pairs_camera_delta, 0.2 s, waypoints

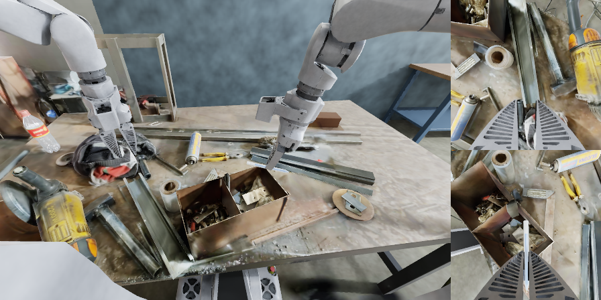R 139 47 569, -19 72 66, 30 -60 74, 7. L -327 7 602, -3 75 66, -87 30 -39, 34. Base. Camera 620, 1 -78 -63

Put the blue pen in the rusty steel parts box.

R: position x=-31 y=+31 z=+0 rotation rx=-0.4 ry=-0.5 rz=-1.2 grip=-7 | L: position x=+0 y=+0 z=+0 rotation rx=+0.0 ry=-0.1 rz=+0.1 grip=+1 | base forward=+0 left=+0 turn_left=+0.0
